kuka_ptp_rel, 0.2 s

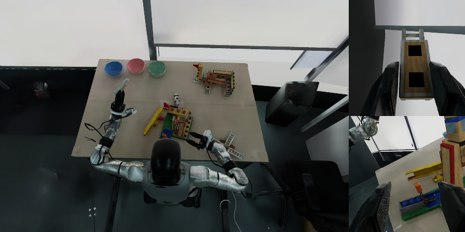R joints 10 -74 8 -26 82 -3 45, 220 -100 178, 39 92 2, 86 -36 -36, 51. L joints -37 87 -25 -5 12 6 45, 346 241 392, 64 -23 73, 74 -4 -67, 31. Camera -180 -18 1139, 48 0 -88, 4 -100 2

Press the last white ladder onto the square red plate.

R: PTP_REL {A1 -3.02, A2 1.65, A3 2.31, A4 -0.38, A5 0.44, A6 1.53, A7 0.48}
R: GRIP(53.4)
L: PTP_REL {A1 -0.46, A2 1.57, A3 -1.38, A4 -0.99, A5 5.57, A6 -3.06, A7 2.07}
L: GRIP(0.0)
